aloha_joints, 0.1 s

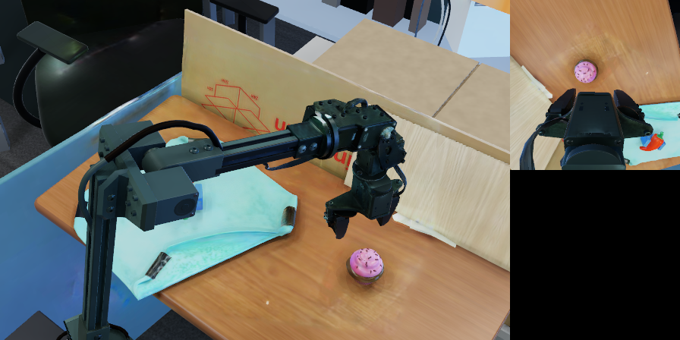R joints -22 12 0 -2 76 97, 323 -132 124, 1 -1 -100, -88 48 -2, 50. Camera -153 -349 732, 54 44 -71, 63 -78 0
[-0.382, 0.214, -0.008, -0.029, 1.326, 1.698, 0.97]

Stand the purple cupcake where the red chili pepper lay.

[-0.371, 0.206, -0.010, -0.029, 1.327, 1.703, 1.00]
